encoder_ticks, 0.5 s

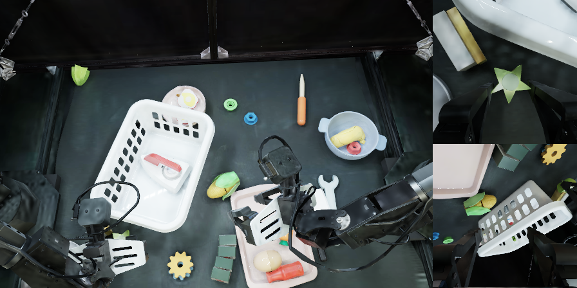R joints 21 1 30 -57 45 125, -40 -43 145, 40 59 -70, -51 78 36, 60. L joints -35 7 39 28 63 -148, -79 211 40, 48 -4 -88, 7 -99 9, 41. Camera -226 4 791, 44 0 -90, -4 -100 -2
2292,2058,2393,1395,2565,3473,60,1649,2125,2489,2363,2760,362,41

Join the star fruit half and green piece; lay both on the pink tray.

2271,2084,2405,1232,2529,3502,60,1605,1938,2519,2363,2759,372,31
